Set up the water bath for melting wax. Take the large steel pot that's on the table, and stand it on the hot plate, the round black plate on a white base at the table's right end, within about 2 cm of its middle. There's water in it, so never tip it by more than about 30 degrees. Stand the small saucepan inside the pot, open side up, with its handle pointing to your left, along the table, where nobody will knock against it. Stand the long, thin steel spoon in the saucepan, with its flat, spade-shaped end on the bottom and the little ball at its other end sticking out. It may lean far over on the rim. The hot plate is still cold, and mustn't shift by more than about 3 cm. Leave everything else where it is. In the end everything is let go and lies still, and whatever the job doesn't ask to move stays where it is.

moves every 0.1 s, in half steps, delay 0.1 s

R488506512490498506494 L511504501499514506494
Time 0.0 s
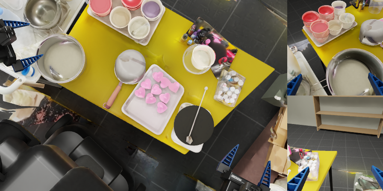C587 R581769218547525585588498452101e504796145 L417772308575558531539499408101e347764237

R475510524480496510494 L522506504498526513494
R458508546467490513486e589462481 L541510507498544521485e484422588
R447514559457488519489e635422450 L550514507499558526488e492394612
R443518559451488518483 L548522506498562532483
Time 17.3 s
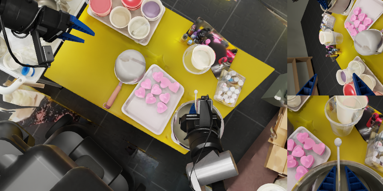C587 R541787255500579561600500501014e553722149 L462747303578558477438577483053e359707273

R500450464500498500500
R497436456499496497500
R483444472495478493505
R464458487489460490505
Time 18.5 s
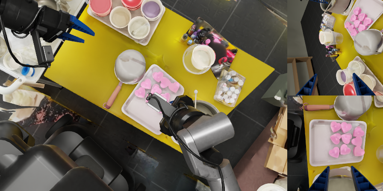C587 R516775253476595520550494587036e548717177 L462747304578558477438577483053e359707273

R426516529491426487508
R423520529494426486506e437482587
R424526528498424486508e436480576
R426530529500424487505
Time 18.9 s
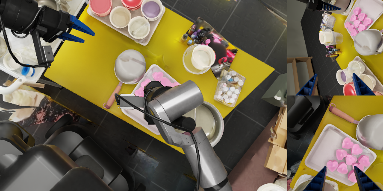C587 R501779259479598503496496600045e537716196 L462747304578558477438577483053e359707273

R424534528501424489507
R423536529503424488505
R423536529503424488508
R423538529503424490506
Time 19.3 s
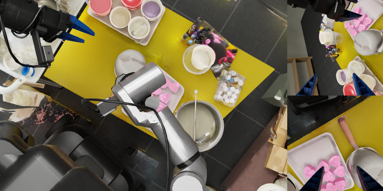C587 R486786265488599495443497582054e523716209 L462747304578558477438577483053e359707273

R439530524502442492505
R456522517502460492500e444490524
R480510510502480496500e471486510
R496502503501494498500
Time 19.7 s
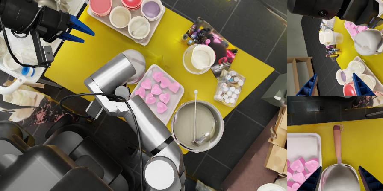C587 R474791269496600494416500555059e511717216 L462747304578558477438577483053e359707273

hold
hold
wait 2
R505516504
R507534508
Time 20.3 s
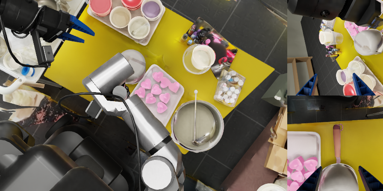C587 R474792270496600494415500553060e510717217 L462747304578558477438577483053e359707273

R514564511500500500488
R516584512500500500488e491530509
R512594503498500499484e489532508
R508590497499500497490
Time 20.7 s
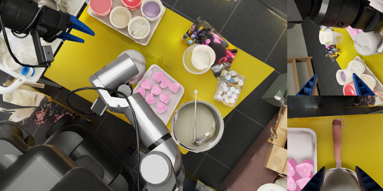C587 R476804272495600495415499553047e509722218 L462747304578558477438577483053e359707273

R500574496498500499491
R500558496498502499495
R501536498
R501524498
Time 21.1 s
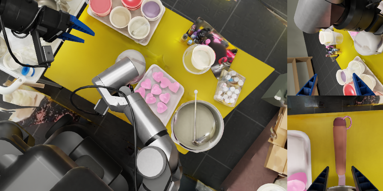C587 R477818272496600494415500553036e508728219 L462747304578558477438577483053e359707273

R500514500500500500464
R500508500500500500464
R500504500500500500477e495490502
R500504500500500500483e495488502
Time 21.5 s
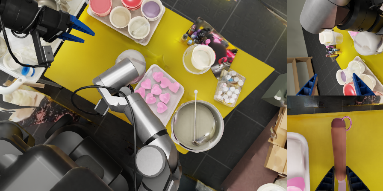C587 R477820271496600494415500553018e507729219 L462747304578558477438577483053e359707273

R503504499500500500483
R503504499500500500483
R497502501
R494500504
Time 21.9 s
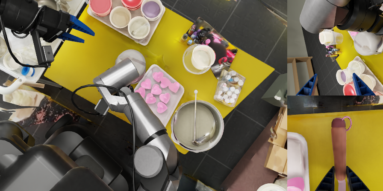C587 R477820272496600494415499553018e507728219 L462747304578558477438577483053e359707273

R488488507
R482474509
R487450509
R494436508
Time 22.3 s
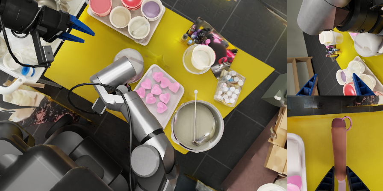C587 R475817272496600494415500553018e505726220 L462747304578558477438577483053e359707273

R499416506
R501404503
R510404503504508502490
R516410503505516504490
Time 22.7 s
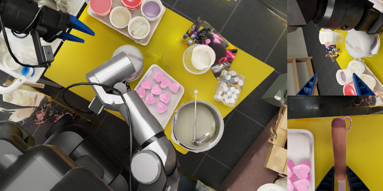C587 R475801272496600494416500554018e506718218 L462747304578558477438577483053e359707273

R528422502506528510490
R534432503509538513490
R542442500513548515490
R545444499512552517490
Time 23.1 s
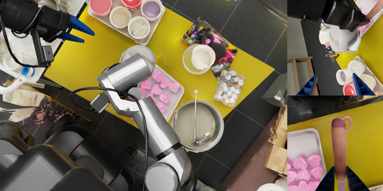C587 R481787273488599500431491572018e515710212 L462747304578558477438577483053e359707273

R548446497511550519490 L510500494504508495500
R548448501512552517490 L520498485508516493500
R547448499512552517490 L538498472512526488500
R547446499512552517490 L549496464517536484500
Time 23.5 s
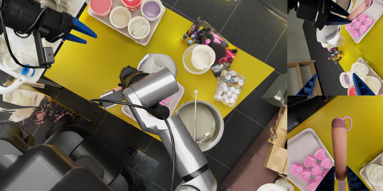C587 R490777272479597515465479591018e528705201 L464747302579556473440580491053e361707275

R549446499512552517490e553496437 L552496461518538482500
R547448499512552517490e549504440 L552496461518538482500
R546448498513550520490 L551496460517538484500
R547448499513550520490 L551496460517538484500
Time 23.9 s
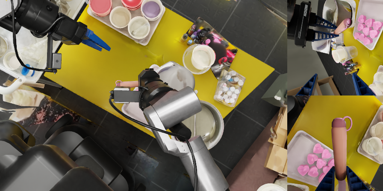C587 R500766272476592531505469595018e537703189 L475746294576550459452586517053e369707282

R540458500511540514490 L552494461518538482500
R529468501507528508490 L552496461518538482500
R513482500503514504490e511510487 L540496468513530486500
R506490501e510516498 L529498476509522491500
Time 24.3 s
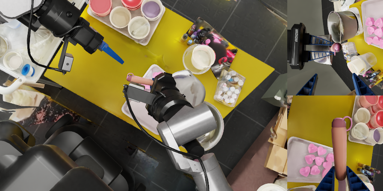C587 R507760272477588542531466589018e542701180 L484745286569548446471587539053e379707288

R497496501 L516498490504510495500
R496498503 L507498495
R499496502
R499496502
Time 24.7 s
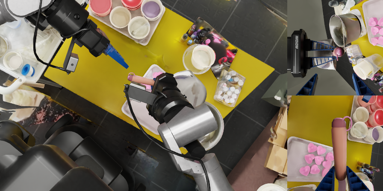C587 R507759272477588542532466588018e543702180 L487745284567547443476587543053e383707290

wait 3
L509508491
L519518485
L535534470500502500493
L544544459500502500493
L547544454499502502488
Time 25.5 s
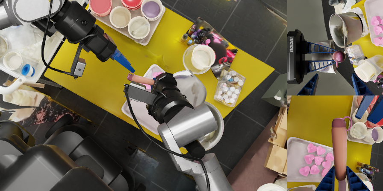C587 R507759272477588542532466588018e543702180 L493749280568547443476587544049e385708291

L545542457499500502492
L534532466499500502493
Re506512501 L521524475
Re506514501 L510514489500500500461
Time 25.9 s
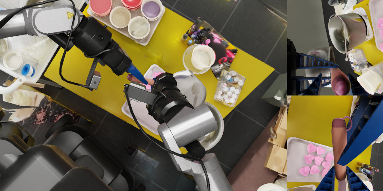C587 R507759272478588543532465588018e543703180 L501755273567547443476587544038e390709293

R496502500 L503510495500500500463
L501504498500500500477
L502502496499502502481
R498500499500500500540 L502502496499502502481
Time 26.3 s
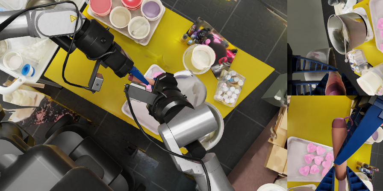C587 R507759272477588542532466588018e543704181 L502757272568547443476587544020e391710294

R498498499502500501540 L502502496500500500481
R500500500500500500536
R504502497498500499516
R507480490
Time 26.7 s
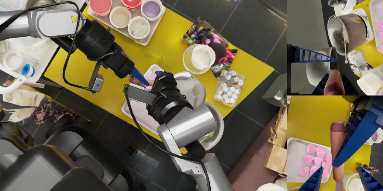C587 R507758272477587543532465588058e543704180 L502757271567547443476587544019e392710294

R509460482
R514428471 L485496513489490508490
R517410461 L470492525479480516490
R524418460 L449486546465466527490
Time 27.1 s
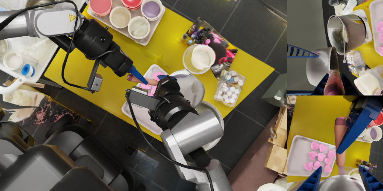C587 R509749267477588541532467589060e543701177 L500757273568547444470588537019e390709293

R526438461e507490463 L437482556453456533490
R532472462e514502462 L442480556446452534490
R535492464 L450480547443452535490
R540512459499506502500 L463480535440452533490
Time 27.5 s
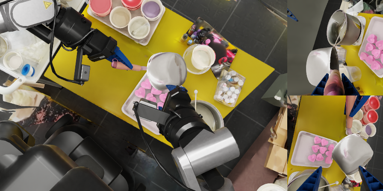C587 R514739259477588543532465588060e544699170 L489753283573545449444582492019e379708289

R538520458498512504500 L472480531437452529490
R538532458495522506500 L476482526432452529490
R537540460494532508500 L476484526432452529490
R540552459490546511491 L475484524433454528490
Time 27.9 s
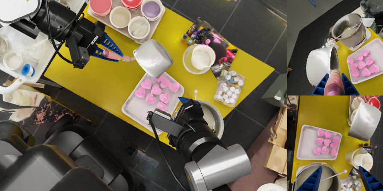C587 R522744252480588544544468584060e547701160 L483750290580540456441550437019e373708285

R540562459488554512491 L475484524433454528490
R540568459487558514489 L474484525430458526490
R538568458488560516494 L476486526430460521490
R539568457488562516491 L475492528426460520490
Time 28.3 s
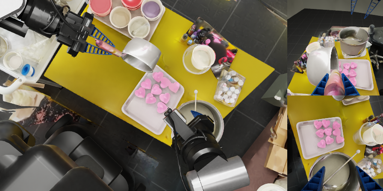C587 R530755244489589543576480561048e548702152 L478746295586536463461498408019e368708281

R539570457486562515494 L473494529424462519490
R538570458486562515491 L471496528422466513490
R538568458486562515493 L471496528421466511490
R530556466489548513493 L470500530418466509490
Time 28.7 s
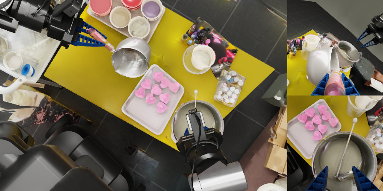C587 R538769236497592538598494521038e549704146 L473744300591527469489444418019e364708279

R521542475491534509500 L470498530418466505490
R510522485496518505500 L470502530418466505490
R503508495 L471502528418466505490
L477502520436474504490
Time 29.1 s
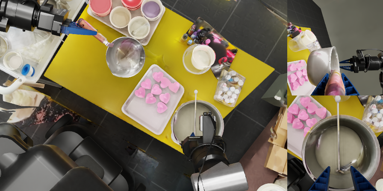C587 R541776232500594534600500501033e549706145 L467743307597515480507407464019e361708276

L482502514453482501490e495482487
L490500506475490501490e503484495
L496506500492498503490
hold
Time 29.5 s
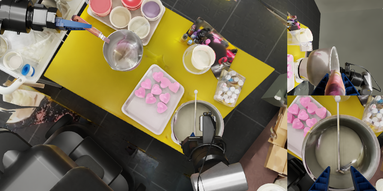C587 R541776232500594534600500501033e549706145 L464743309599512488511401492019e360707274

hold
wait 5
R500516504498500499500
R498532508496500500500
R497558516495502502493
